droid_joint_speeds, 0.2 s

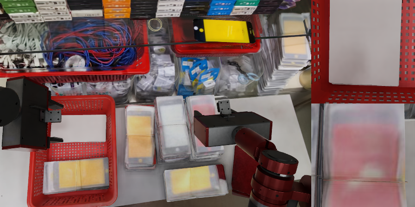R joints 166 -113 -9 47 51 -70 -100, 521 -45 143, 52 0 -85, 0 -100 0, 78. L joints -142 -71 146 -53 -70 72 71, 544 361 108, 3 -36 -93, -100 3 -4, 78. Camera 367 208 781, 29 -15 -94, -12 -99 12

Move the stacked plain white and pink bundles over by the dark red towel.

[0.00, 0.00, 0.00, 0.00, 0.00, 0.00, 0.00, 0.00, -0.01, -0.02, -0.02, 0.04, 0.01, 0.01, 0.02, 0.00]
